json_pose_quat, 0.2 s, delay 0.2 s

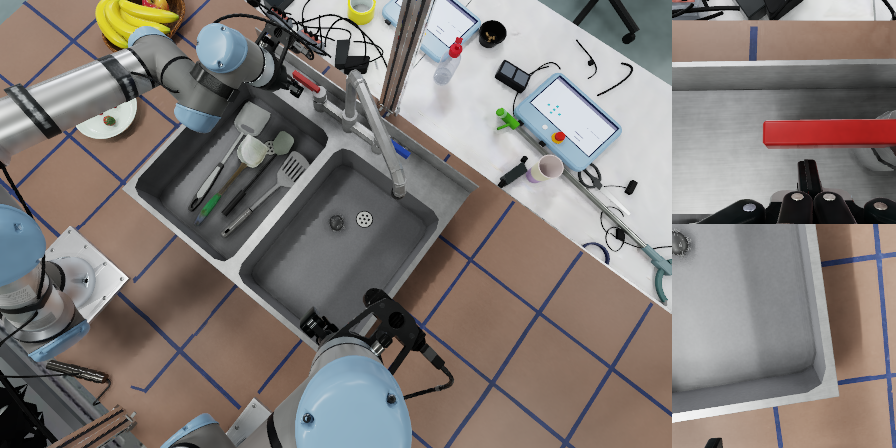R 423 -297 429, -1 0 -100, -11 -99 0, 88. L 808 177 207, 46 1 -89, 1 -100 0, 0. Camera 492 -229 976, 13 12 -98, 64 -77 -1
{"right": {"position": [0.423, -0.297, 0.429], "rotation": [0.001, 0.999, -0.053, -0.005], "gripper": 0.088}, "left": {"position": [0.808, 0.177, 0.207], "rotation": [0.001, -0.971, -0.005, -0.238], "gripper": 0.000}}

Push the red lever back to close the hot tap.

{"right": {"position": [0.424, -0.297, 0.429]}, "left": {"position": [0.725, 0.175, 0.281], "rotation": [0.001, -0.971, -0.006, -0.239], "gripper": 0.041}}
